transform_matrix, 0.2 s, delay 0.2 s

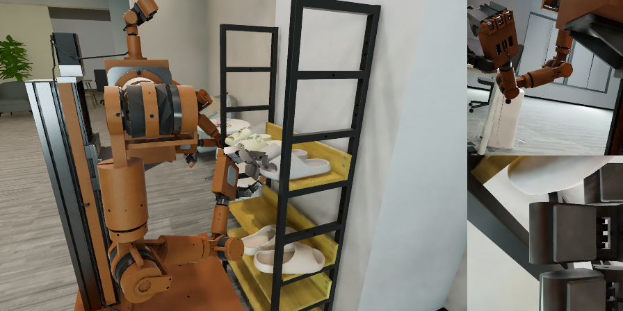R 380 -185 866, 77 -63 -1, 9 13 -99, 0, tips -140 -60 122, -133 -92 119, -69 -80 92, -50 -104 78. L 208 353 742, 26 -93 -28, -49 -37 79, 94, tips -132 47 138, -187 154 121, -162 183 121, -133 207 109. Camera -31 -916 1230, 35 87 -34, 93 -37 0
right matrix: -0.627 0.089 0.774 0.380 -0.764 0.125 -0.633 -0.185 -0.153 -0.988 -0.010 0.866; gripper: 0.000; thumb: -0.140 -0.060 0.122; index: -0.133 -0.092 0.119; middle: -0.069 -0.080 0.092; ring: -0.050 -0.104 0.078
left matrix: 0.835 -0.487 0.258 0.208 0.069 -0.372 -0.925 0.353 0.547 0.790 -0.277 0.742; gripper: 0.094; thumb: -0.132 0.047 0.138; index: -0.187 0.154 0.121; middle: -0.162 0.183 0.121; ring: -0.133 0.207 0.109

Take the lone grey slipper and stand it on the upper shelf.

right matrix: -0.627 0.089 0.774 0.379 -0.764 0.125 -0.633 -0.184 -0.153 -0.988 -0.010 0.866; gripper: 0.030; thumb: -0.136 -0.055 0.128; index: -0.128 -0.090 0.128; middle: -0.107 -0.119 0.124; ring: -0.083 -0.142 0.112
left matrix: 0.834 -0.491 0.254 0.212 0.063 -0.371 -0.926 0.350 0.549 0.788 -0.279 0.743; index: -0.187 0.153 0.121; middle: -0.163 0.184 0.120; ring: -0.134 0.207 0.109
